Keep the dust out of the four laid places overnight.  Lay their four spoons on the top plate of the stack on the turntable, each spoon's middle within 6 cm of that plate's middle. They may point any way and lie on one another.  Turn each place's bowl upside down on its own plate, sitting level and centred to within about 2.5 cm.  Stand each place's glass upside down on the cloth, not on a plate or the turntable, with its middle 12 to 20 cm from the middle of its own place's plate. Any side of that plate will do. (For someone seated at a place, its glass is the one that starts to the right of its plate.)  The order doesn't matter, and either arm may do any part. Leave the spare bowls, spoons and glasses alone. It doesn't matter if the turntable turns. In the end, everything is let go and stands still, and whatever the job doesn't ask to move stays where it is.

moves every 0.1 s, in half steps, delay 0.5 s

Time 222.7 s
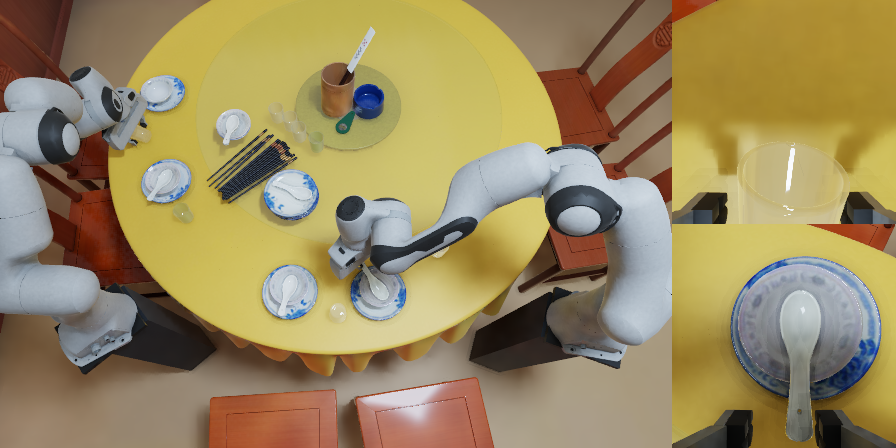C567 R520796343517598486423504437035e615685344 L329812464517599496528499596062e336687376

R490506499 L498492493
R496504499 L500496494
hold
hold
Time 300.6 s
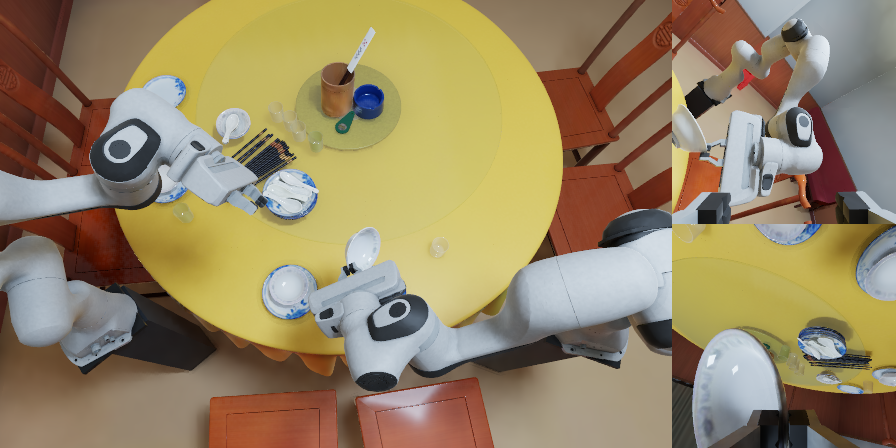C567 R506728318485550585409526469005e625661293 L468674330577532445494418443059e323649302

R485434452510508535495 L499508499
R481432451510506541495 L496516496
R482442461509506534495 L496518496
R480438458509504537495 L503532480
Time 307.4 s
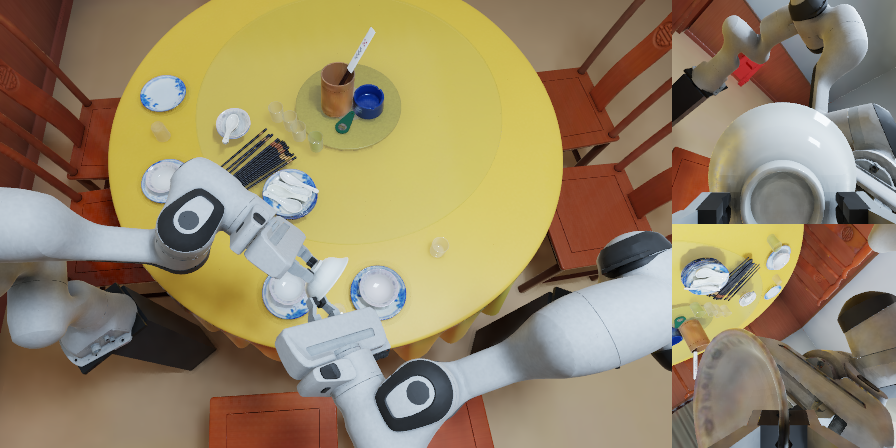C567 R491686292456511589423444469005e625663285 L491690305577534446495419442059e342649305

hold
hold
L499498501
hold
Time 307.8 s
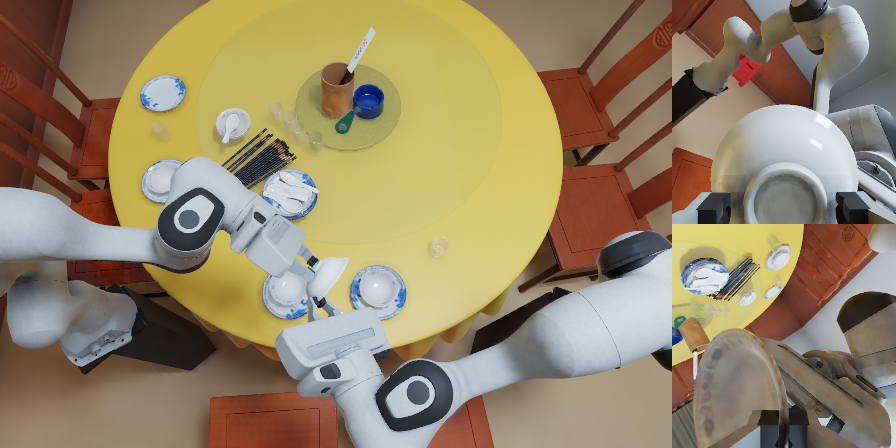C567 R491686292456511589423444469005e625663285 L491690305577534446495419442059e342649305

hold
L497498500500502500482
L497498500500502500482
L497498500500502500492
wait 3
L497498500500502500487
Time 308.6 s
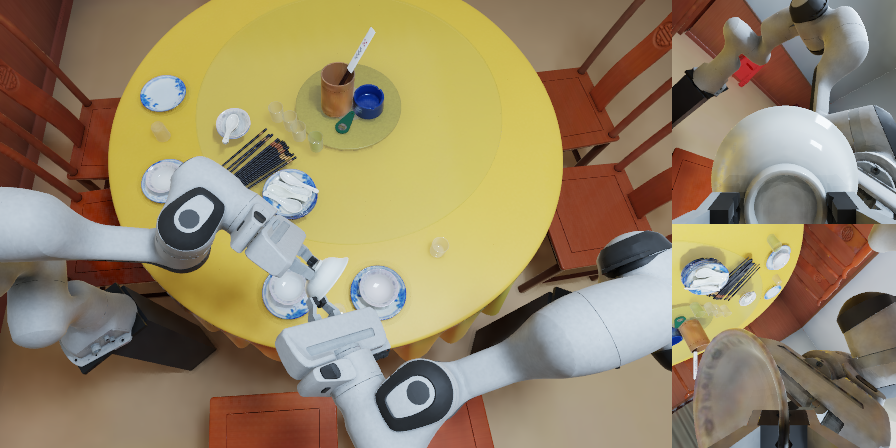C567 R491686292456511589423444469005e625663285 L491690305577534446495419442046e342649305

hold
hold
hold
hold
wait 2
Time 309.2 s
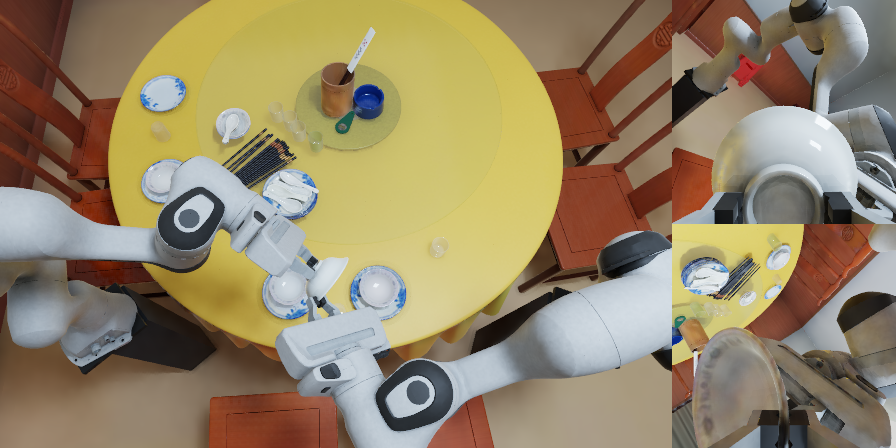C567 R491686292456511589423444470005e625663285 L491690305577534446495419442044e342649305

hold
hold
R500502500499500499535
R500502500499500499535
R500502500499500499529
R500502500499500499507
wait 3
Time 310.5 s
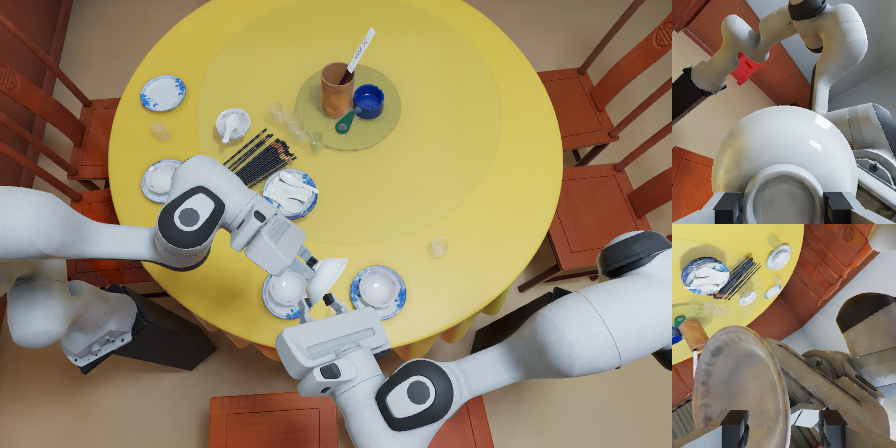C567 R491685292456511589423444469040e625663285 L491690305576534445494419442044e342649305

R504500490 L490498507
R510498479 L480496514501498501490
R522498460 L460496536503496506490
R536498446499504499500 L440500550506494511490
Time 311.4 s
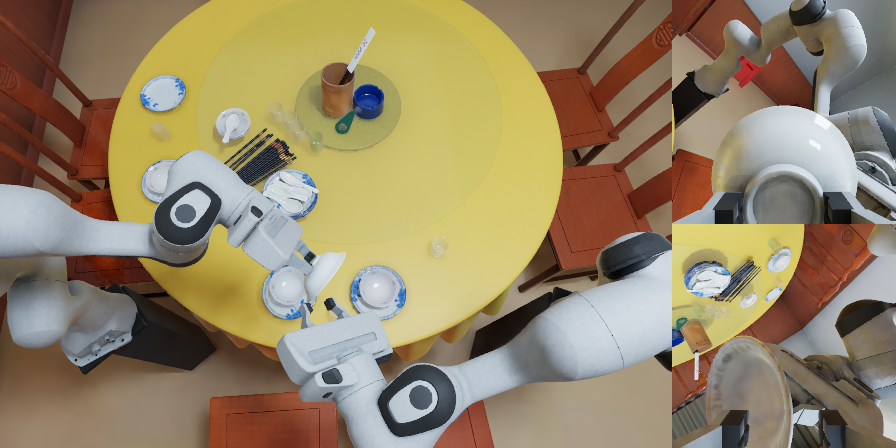C567 R491686290456512589423444470040e625663285 L490689308577535446495419441044e341649305

R550540515494510492509 L443528548504492513490
R557550527493512490509 L441530549504490513490
R566562536491514489507 L437536559506490514490
R554550530494512492500 L446528547504492510490
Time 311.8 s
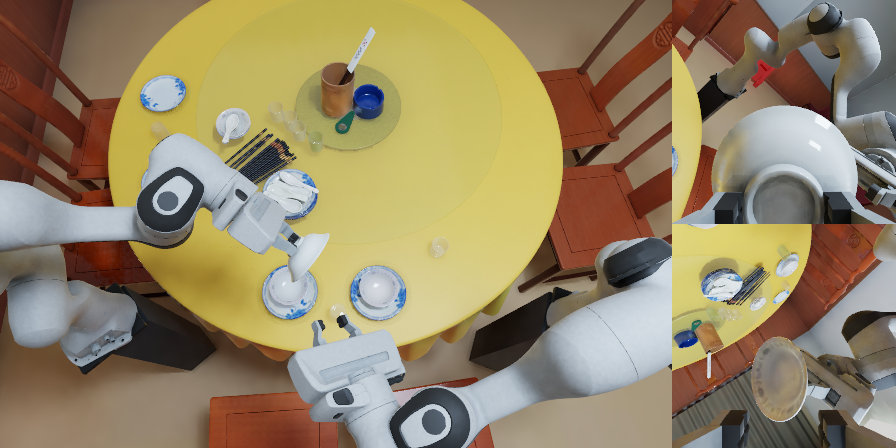C567 R497687283459515590421445473040e627663282 L482689317577541451501422437044e334648304

R554552536494512494506 L443528550504492510490
R556556543494514494506 L443530553504490510490
R562566549491516494505 L439534560506488511490
R550552540494512497500 L448528547504490510490
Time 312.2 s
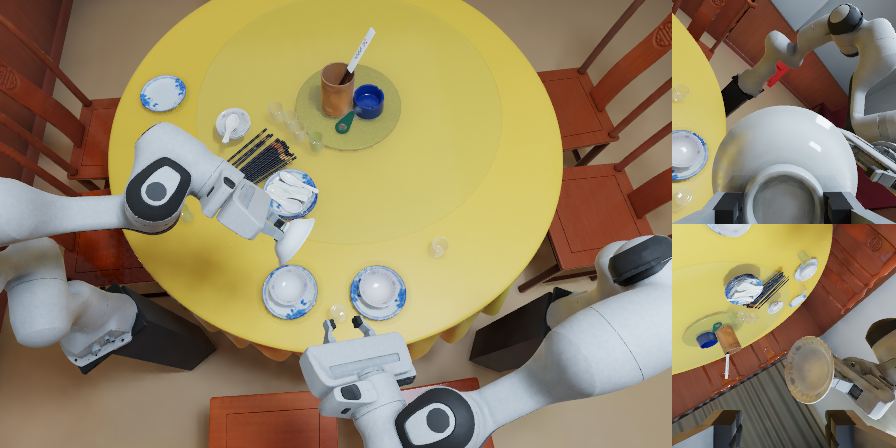C567 R504694284466522591416450481047e629661283 L474693327576548457509426433044e329649303

R552552542494512497507 L447530549503490511490
R553554543494512497507 L446530550503490511490
R559562549493514496500 L440534559503488511490
R549550542496512499500 L450528546503492508490
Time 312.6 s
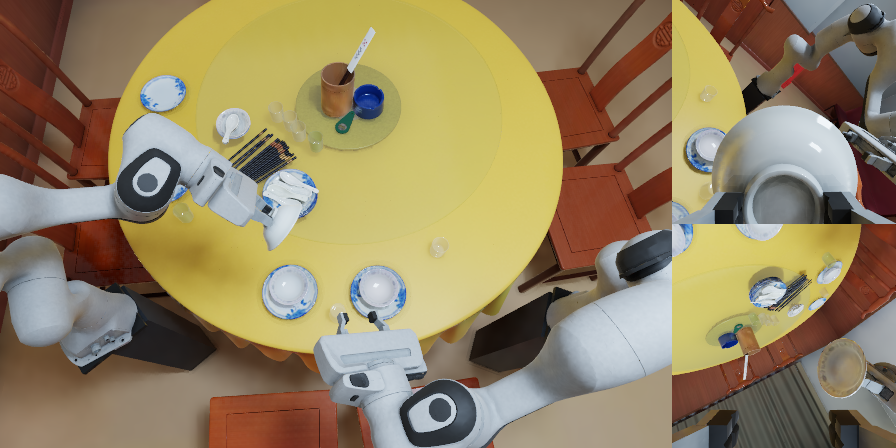C567 R511703289473527592411455487052e631659285 L467697336576553462516429431044e326649302

R549552542494512497506 L448530547503490508490
R550556543494512497506 L446530550503490508490
R554564547493514496505 L441534560504488510490
R544552540496510499500 L451528547503490508490
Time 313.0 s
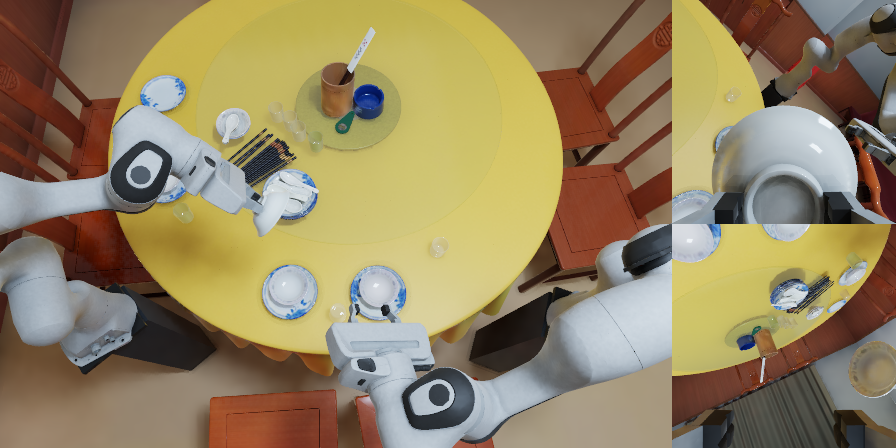C567 R516710293479531593409459493057e633658286 L461701344575558468522432430044e324649301

R543554542494510500507 L450530549503490508490
R544558543493510499507 L448530550503490508490
R549566547491510497500 L444534560503490511490
R540552539492508500500 L454528547503490508490
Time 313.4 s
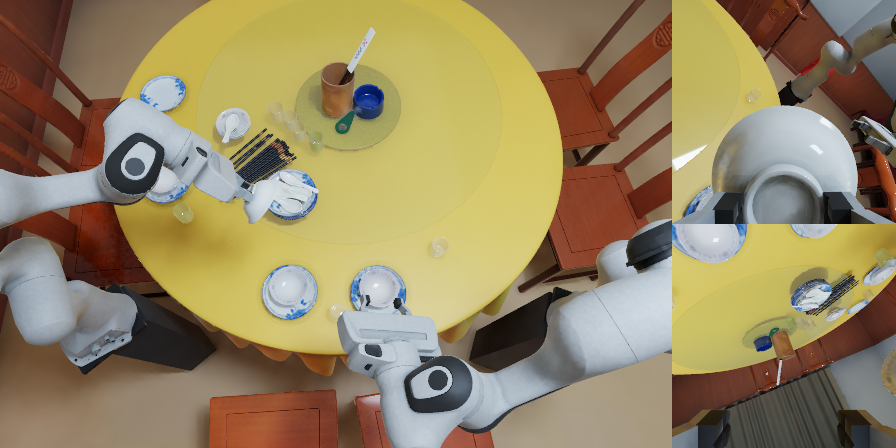C567 R524719300488535593407465502061e634657288 L454706355574562474529436429044e323650300

R542554540492508500500 L453530549503490508490
R543556542492510500500 L453532552503490508490
R549564547493512499500 L449538562504488510490
R540552539494508500500 L458532552503490508490
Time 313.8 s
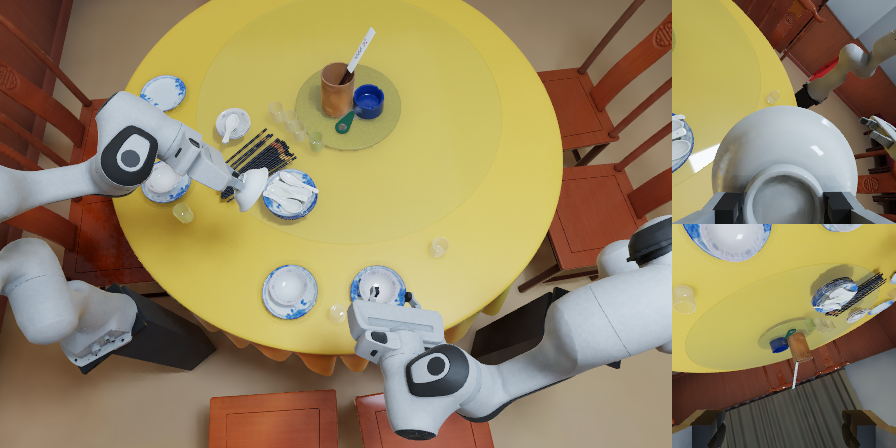C567 R530728305496537593405469508067e635657290 L447710364572566479536439430044e322650300

R539556540493508502505 L458534554503490508490
R542560540492510500505 L458538560504490510490
R547566546490512499500 L454544570506488511490
R539552538493508502500 L464538557504490510490
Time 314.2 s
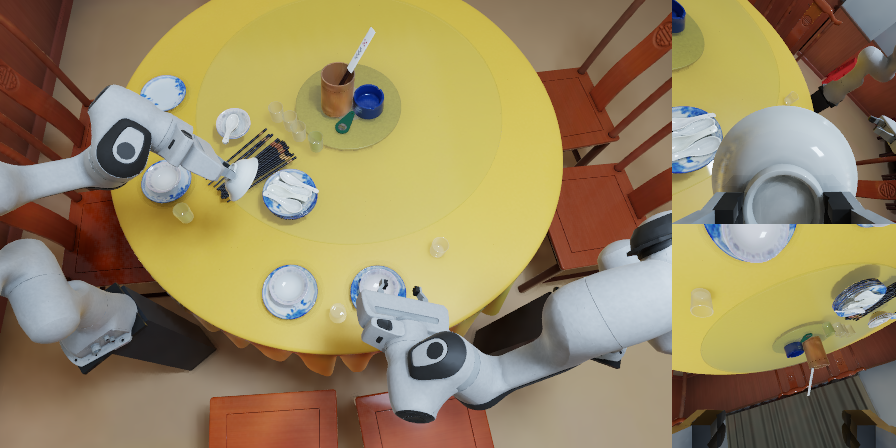C567 R537736311502540592405474514067e635656291 L440714372570569484542442430044e322650300

R537556539493508502500 L463540561504490510490
R539560540494510500500 L461542566506490511490
R546568545493512499500 L456544574506490511490
R536556538494510500500 L467538563506492508490
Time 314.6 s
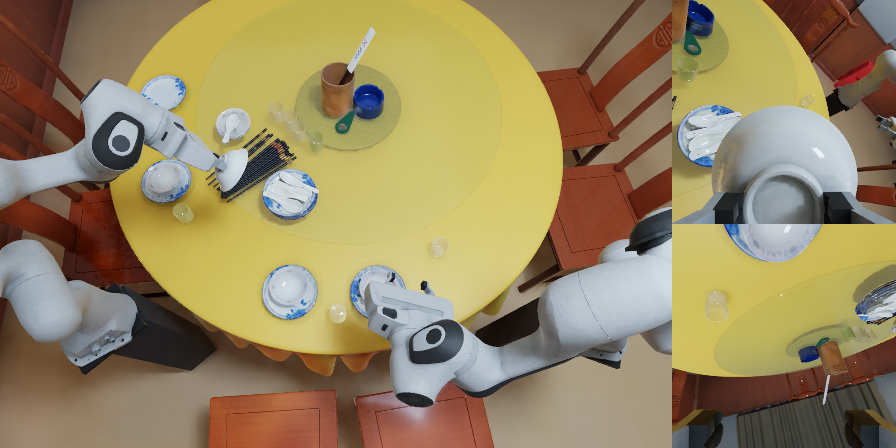C567 R543744317509543590405478520070e635656292 L433718380568572489548444432044e323650300

R535562539494510500500 L467538566506492508490
R535566539493510499500 L466538573507490510490
R537576545493512499500 L460540581506488511490
R529564536494510500500 L470532568506492508490
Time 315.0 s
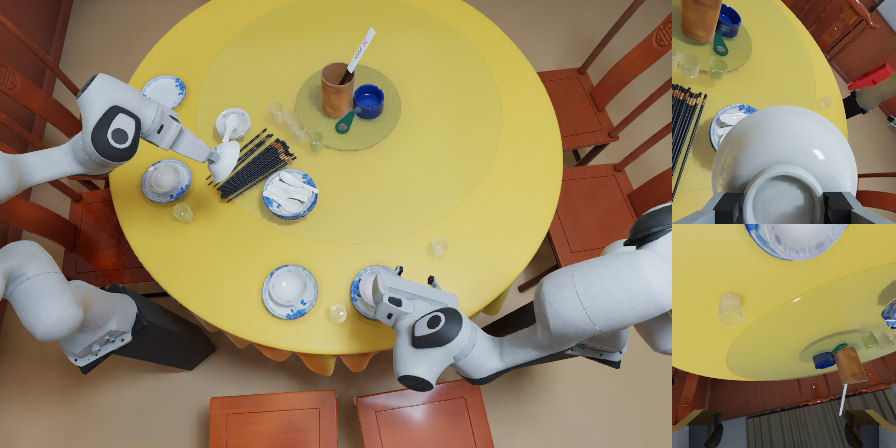C567 R549752323514545588405482525070e635656294 L426722389565576493554447435044e324649302

R529568539494510500500 L469534573504492510490
R532572539494510500500 L467538577506492511490
R536580543493512499500 L462542585507490513490
R529568536496510499500 L470536571504492510490
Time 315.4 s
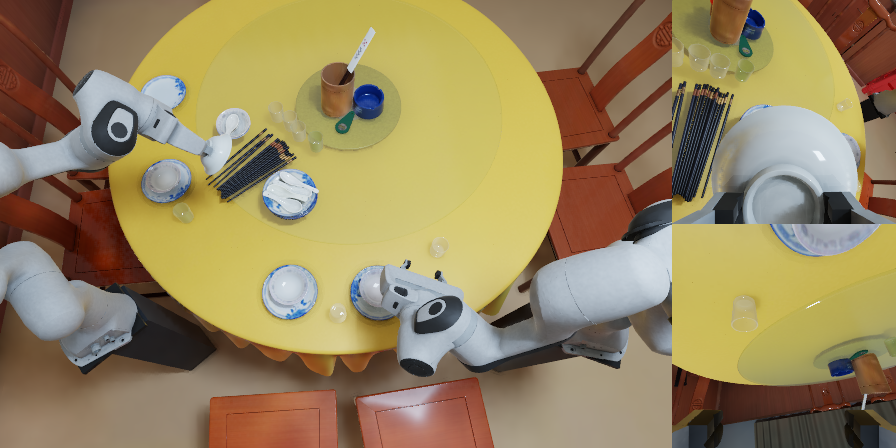C567 R555760328520548585406486530070e634656295 L419727397562578498560451437044e327649304

R530570538496510499500 L469538573504492510490
R529574539496510499500 L467538577504490510490
R533582543493512499500 L460542584504490513490
R527570535494510500500 L470536571504492510490
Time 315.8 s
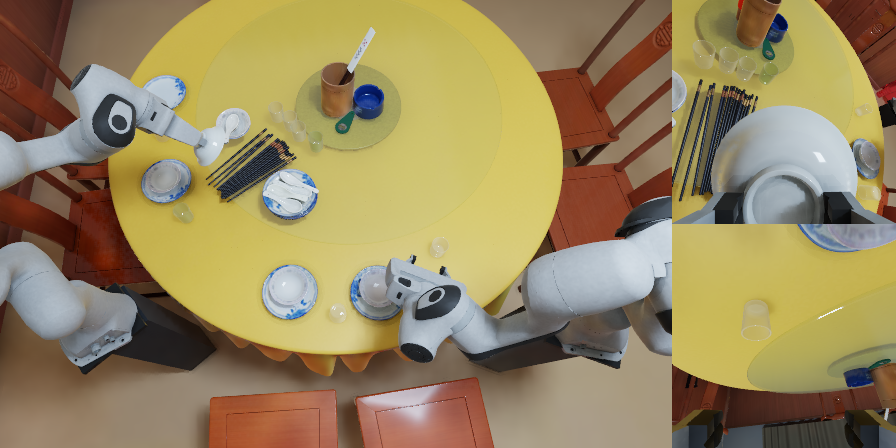C567 R560769334525550583407490535070e631658297 L412732406559581502565454440044e330649308

R526572536494510500500 L467538574504492513490
R525572535494510500500 L466542578504492513490
R526578536494510500500 L459544585504490513490
R522566529496510499500 L469538573504492510490
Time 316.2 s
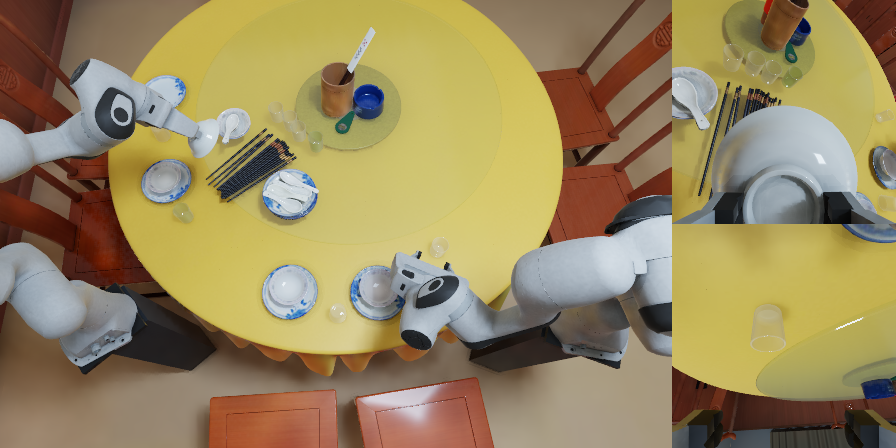C567 R566778340530552580408494539070e628659298 L406736415555583506571458443044e333649313

R516558524497508500500 L466540575503492511490
R509550517499506501500 L464542577503492511490
R504544515499506501500 L459546585503490514490
R502536513 L469540573503492511490
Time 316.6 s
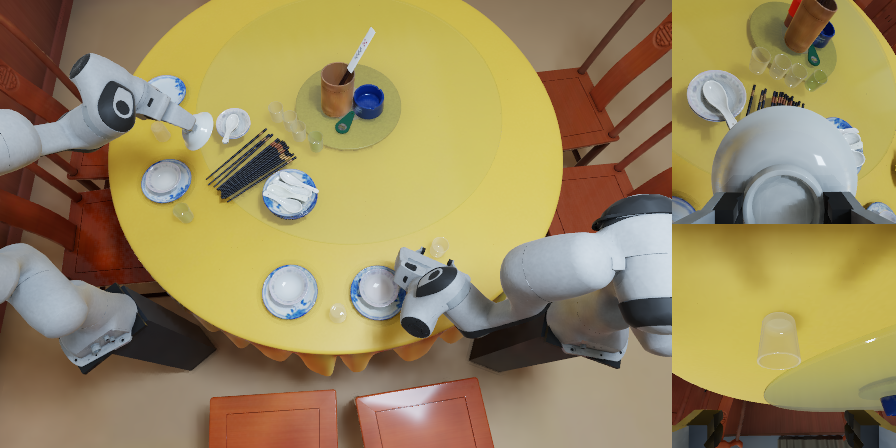C567 R570786345535554576410498543070e623662300 L400741423550586509575462447044e337649318

R497528511 L466542575503492511490
R493522507 L466544578502490513490
R492518506 L457548587502490513490
R490516504 L467542574503492511490
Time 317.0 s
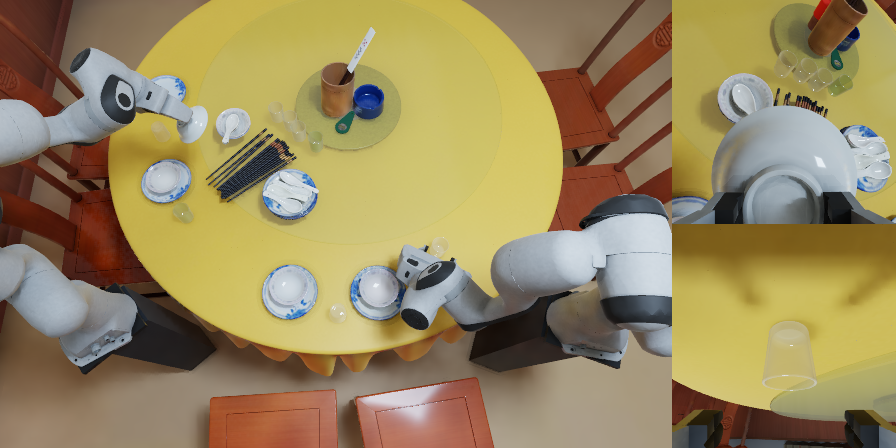C567 R574793348539555574411501546070e619665301 L394745432546588512580465451044e340650324

R490514504 L466544575500490511490
R493512504 L464546580502490513490
R494508503 L459550585500488514490
R497504500 L469542573500490511490
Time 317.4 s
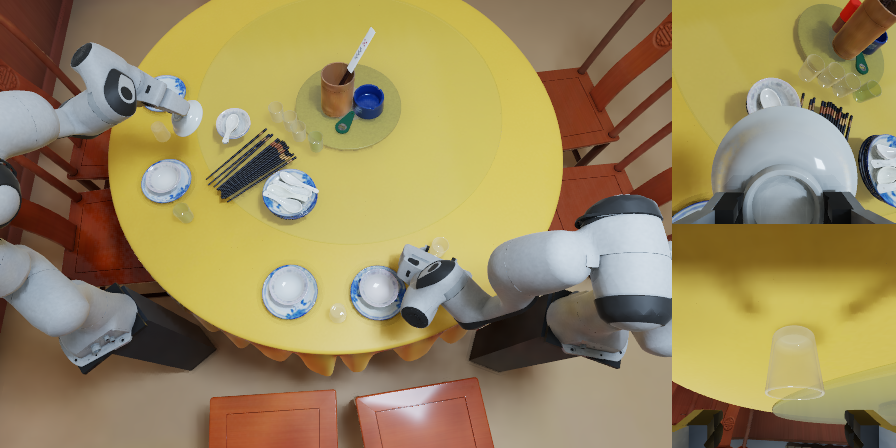C567 R575795349540555573411502546070e618666301 L387750441541590514584469455044e344652331

L466546575500488511490
R500496497 L466548578497488511490
R500496497 L459550585499486513490
R500496500 L469544573497490511490
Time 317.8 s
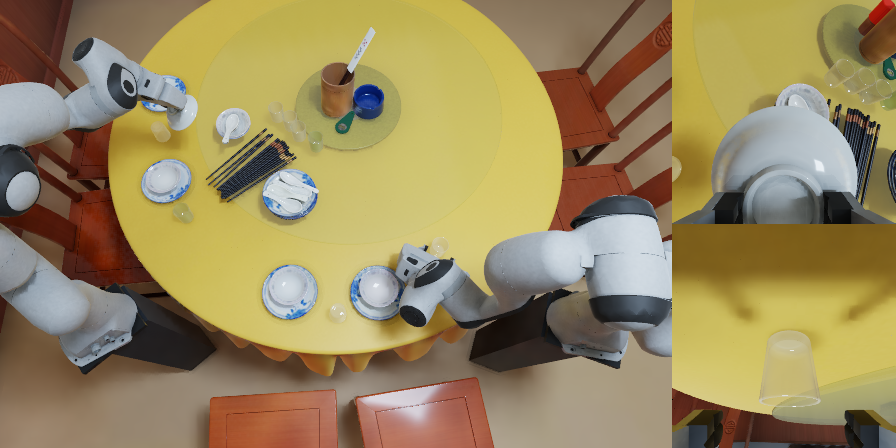C567 R574797350540556573412500548070e617667302 L381755450536592516587473459044e348655338

R501494501 L467546574496488510490
R501494501 L466548575496488510490
R501494501 L460552581495486511490
R501494501 L468546570496490510490
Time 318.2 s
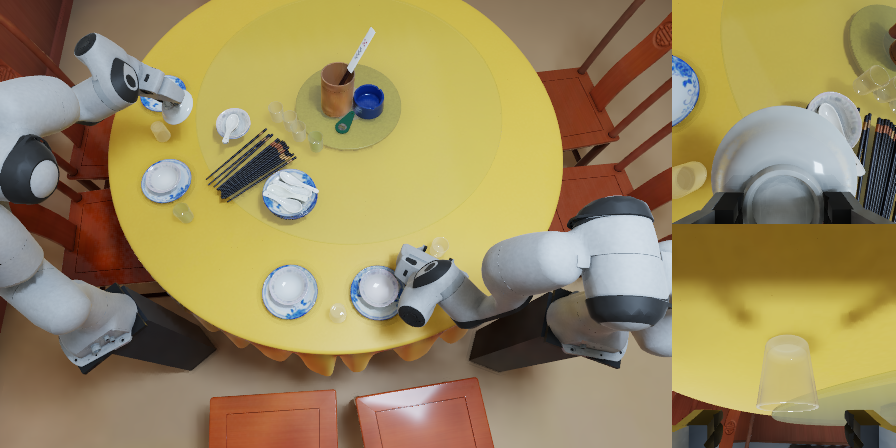C567 R574798349540556573412500548070e616668302 L374760459531594517590477464044e351659345

R500494500 L467550571494490509490
R500494500 L466552575493488510490
R500494500 L463554578493488510490
R501496501 L468548570494490509490
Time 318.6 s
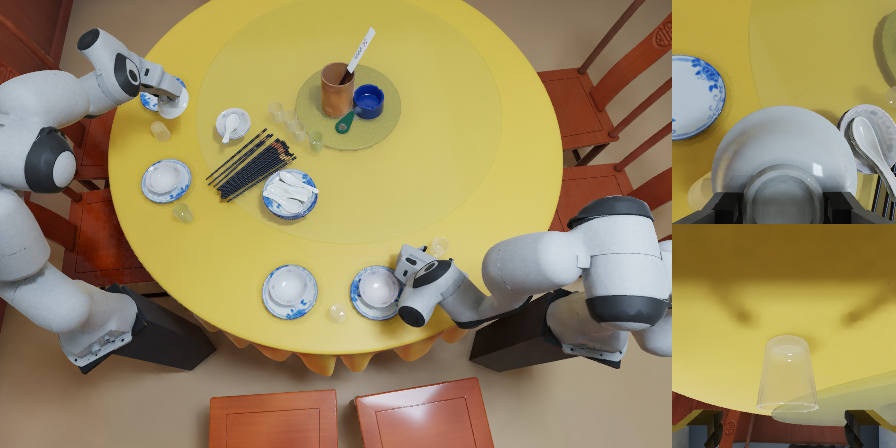C567 R574798349540556573412500548070e616668302 L368765468525595518593481469044e354665352

R503496500 L474546564494490509490
R503498500 L478542557496492507490
R503498500 L482538553496492507490
L485534547496494507490
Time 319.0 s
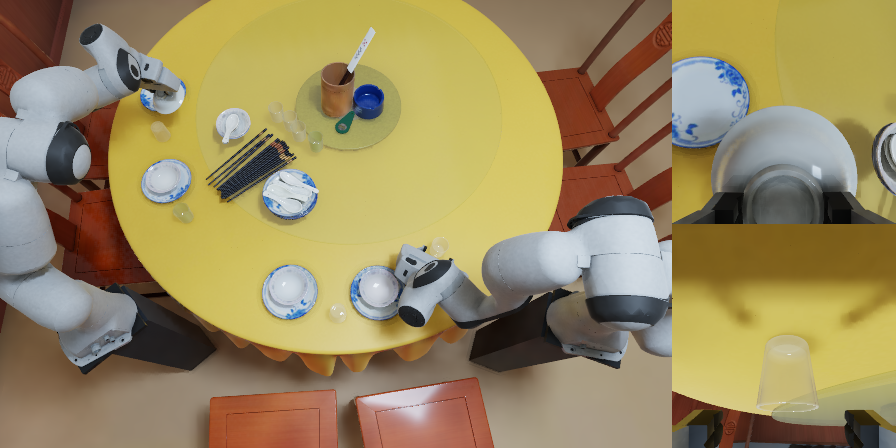C567 R574798349540556573412500548070e616668302 L362770476520596518596485475044e355671360

L488532541497494506490
L492528534496494504490
L493526530496496504490
L493524527497496503490
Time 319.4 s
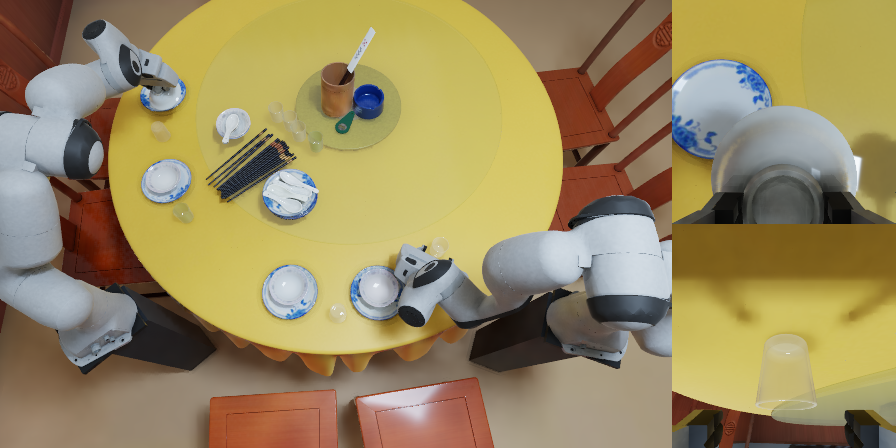C567 R573797349539556573412500548070e616667302 L357774483516597517597488479044e356677366

L493524527
L492524526497496503490
L496522521
L500520517
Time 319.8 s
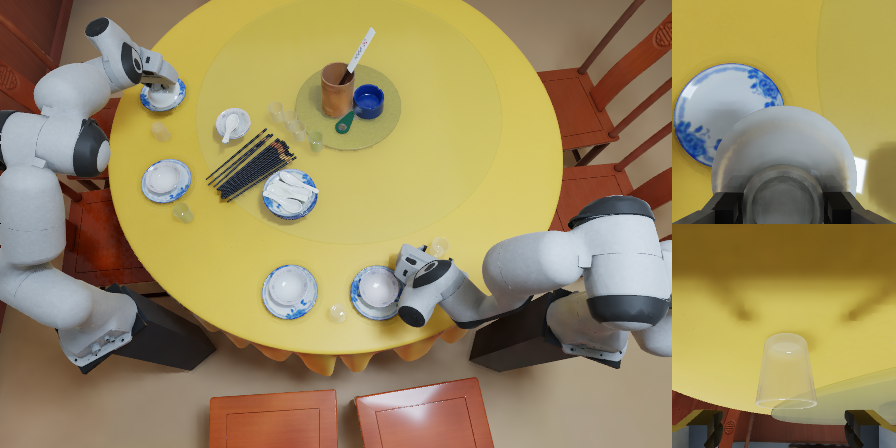C567 R573797349540556573412500548070e616667302 L355777488513598517598490482044e356682370

L502516513
L504516510
L503514508
L503512508
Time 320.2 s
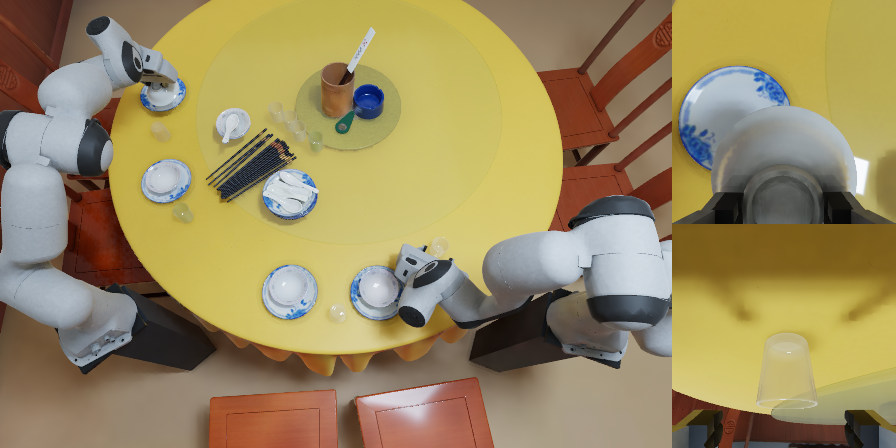C567 R574797349540556573412500548070e616667302 L353779490512598517598491483044e356685372

L502510507
L500506503
hold
hold
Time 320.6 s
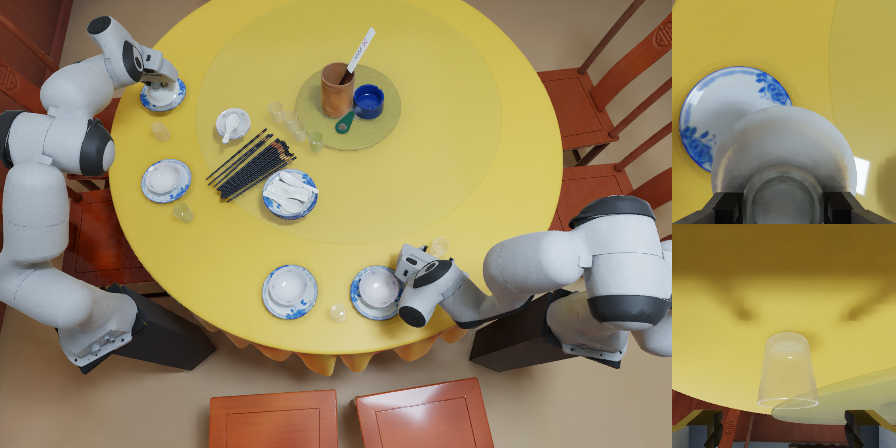C567 R574797349540556573412500548070e616667302 L353779491511598516598491484044e356686373

L501496499
L501496499
L500496497
hold
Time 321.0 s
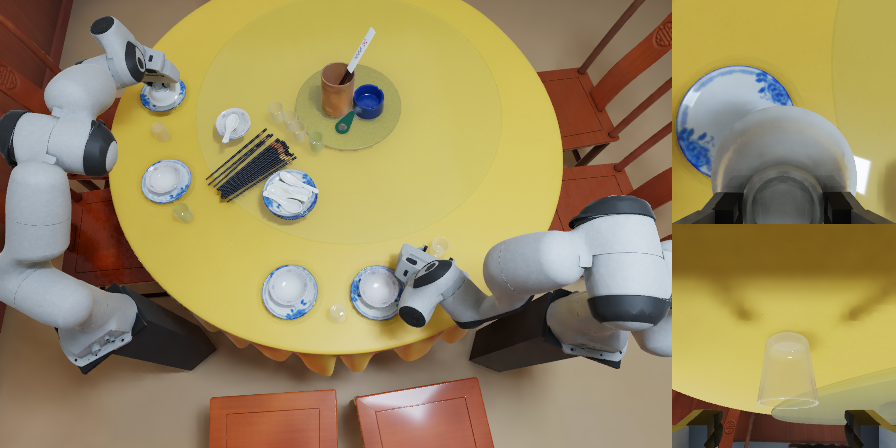C567 R574797349540556573412500548070e616667302 L353781492511598516598492484044e356688374

hold
hold
L501498496
L501498496
L501498496
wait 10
R500504503 L486516520497496503490
R500510506 L471532541497492506490
R502514510 L457548564496488510490
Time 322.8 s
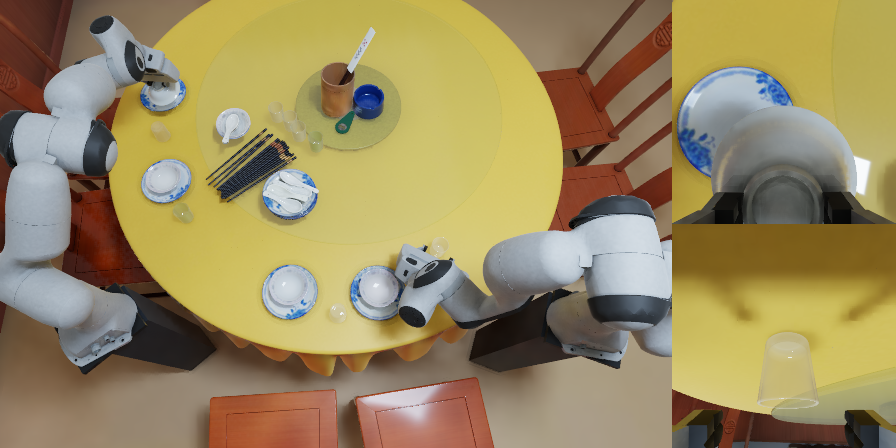C567 R574797349540556573412500547070e616667302 L353781493511598516598492484044e356688374

R502514510 L460548567497490509490
R503522517 L460562576497490511490
R505530524 L463570581496488513490
R506534528 L464574583496488513490
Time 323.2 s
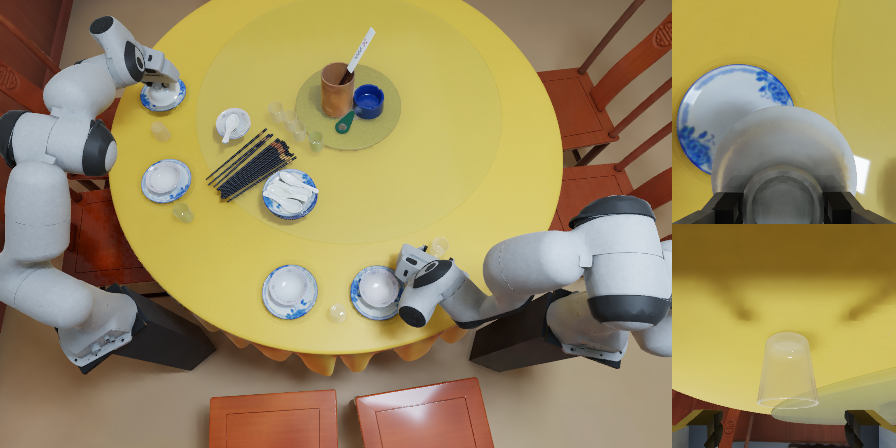C567 R574797349539556573412500547070e616667302 L352781492510598515599492485044e356688374

R510540535 L469572578497490511490
R515542539 L474570570497492511490
R516542541 L487554554499496510490
R518542542 L496538541502498507490
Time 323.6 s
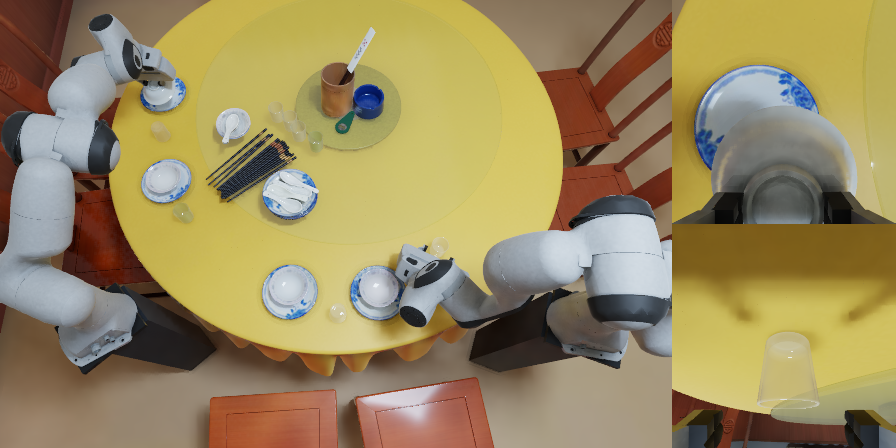C567 R574797350539556573412501547070e616668302 L346786497507599513599494491044e354696379

R515536534 L505524530
R510530527503504506500 L507516521
R505524518503504506496 L506512517
R502518513503502506500 L504514515
